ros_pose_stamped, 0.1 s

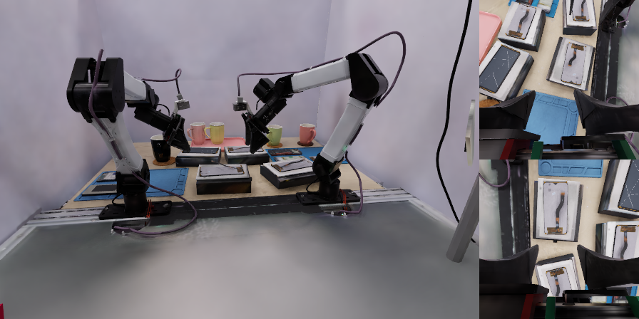R 168 -66 149, -2 70 -72, 100 3 0, 85. L 206 165 148, 15 -84 -53, -97 -22 7, 85. Camera -662 72 419, 93 -11 -36, -12 -99 0
right_pose: {position: {x: 0.1675, y: -0.0657, z: 0.1492}, orientation: {x: -0.646, y: -0.663, z: -0.264, w: 0.269}}
right_gripper: {position: 0.0849}
left_pose: {position: {x: 0.2062, y: 0.1647, z: 0.1480}, orientation: {x: 0.694, y: -0.530, z: 0.360, w: 0.328}}
left_gripper: {position: 0.0853}

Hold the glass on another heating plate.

right_pose: {position: {x: 0.1677, y: -0.0658, z: 0.1492}, orientation: {x: -0.646, y: -0.663, z: -0.264, w: 0.269}}
right_gripper: {position: 0.0856}
left_pose: {position: {x: 0.1648, y: 0.1219, z: 0.1327}, orientation: {x: 0.613, y: -0.589, z: 0.374, w: 0.371}}
left_gripper: {position: 0.0858}
